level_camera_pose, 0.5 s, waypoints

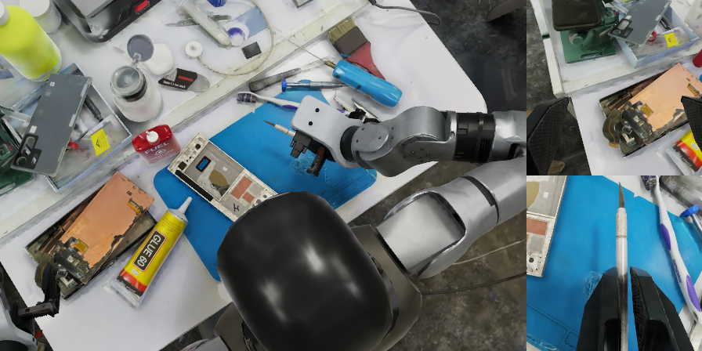R 63 937 231, -54 80 27, 45 0 89, 7. L -313 834 28, -18 59 79, 97 -2 24, 82. Camera 1007, 0 98 19, 100 0 0
R516734308446580527545500589007 L422708257482559579597498524082

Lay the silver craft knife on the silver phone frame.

R493739300444582508514500599000
